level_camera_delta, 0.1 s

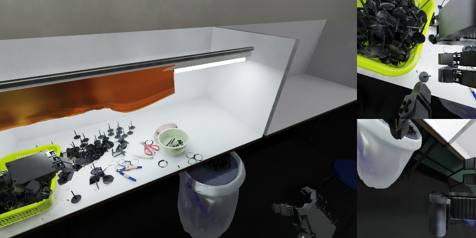R 448 674 373, -19 67 72, -98 -7 -19, 124, tips -61 -28 152, -103 -169 146, -78 -190 142, -6 -90 64. L -458 552 386, -12 99 -6, 25 9 97, 28, tips -57 89 122, -59 122 118, -36 148 125, -11 105 32. Base. Head 0 34. Camera 689, 0 56 83, 100 1 0

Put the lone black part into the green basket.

R500500500500500500501t500500500i500500500m500499500 L500500500500500500502t499500500i500499499m500499500r500500500 B509497490
